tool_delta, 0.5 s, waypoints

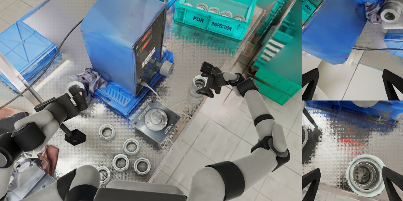R 230 987 571, -66 72 23, 32 -1 95, 88. L -235 669 336, 10 62 78, -88 42 -22, 89. Camera 1115, 1 90 44, 100 -1 0

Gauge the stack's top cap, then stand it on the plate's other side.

R500527500497500505501
